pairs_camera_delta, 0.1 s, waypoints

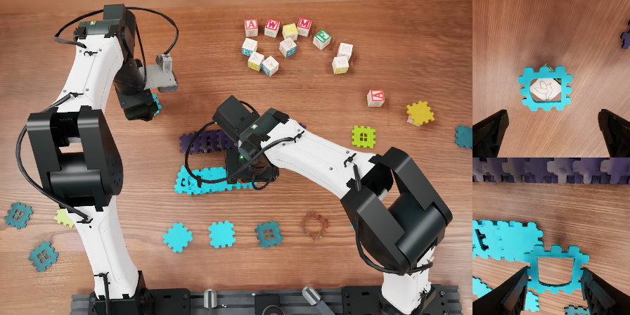R 18 39 870, -16 34 93, 98 -3 18, 52. L -214 -124 905, 3 32 95, 37 88 -30, 79. Camera 887, -3 -31 -95

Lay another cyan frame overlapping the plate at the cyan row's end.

R: position x=-5 y=+1 z=-13 rotation rx=+0.7 ry=-0.8 rz=+0.6 grip=-4 | L: position x=+0 y=+0 z=+0 rotation rx=+0.0 ry=-0.2 rz=-0.3 grip=+1
